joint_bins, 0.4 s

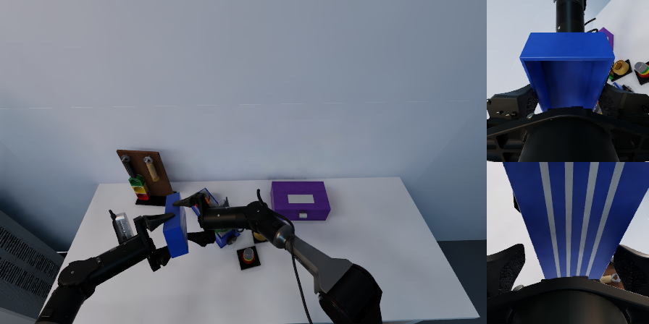R joints 37 98 -75 84 41 21, 287 106 290, 15 94 -31, 51 20 83, 97. L joints -1 52 -36 -87 50 -25, 242 120 323, 61 -77 -20, -51 -18 -84, 76. Camera -60 -53 916, 67 -2 -74, -3 -100 0

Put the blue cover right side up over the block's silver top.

129 129 127 128 127 129 250 128 128 128 128 128 128 154
